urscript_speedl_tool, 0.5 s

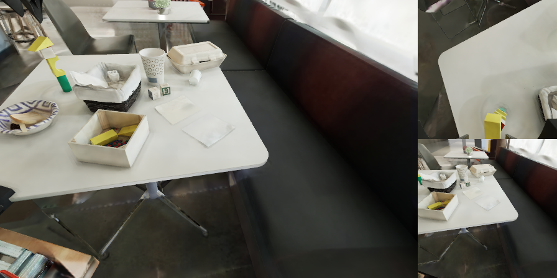R -481 156 632, -6 83 56, 96 20 -19, 50. Camera 391, 3 68 73, 100 -5 0

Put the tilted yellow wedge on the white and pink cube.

speedl(in_tool([0.000, 0.002, 0.003, 0.00, 0.00, 0.00]), a=5)
rq_move(81)
